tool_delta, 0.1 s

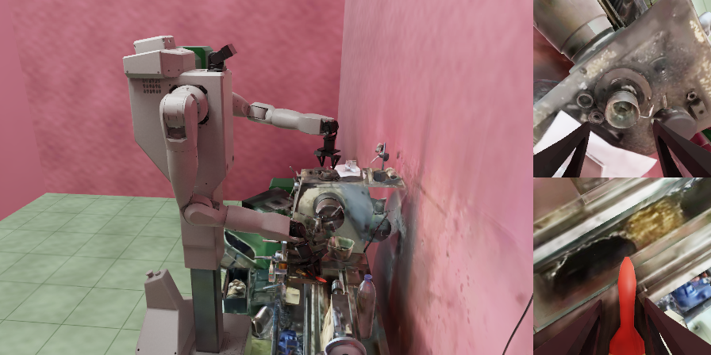R 214 997 1494, 42 85 -32, -61 0 -79, 45. L 323 670 2015, -1 100 0, -73 -1 68, 67. Base. Head 5 60. Camera 1024, 0 34 94, 100 0 0

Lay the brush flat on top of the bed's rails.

R500498500501500500474 L500500500500500500502 B500500500 E500500
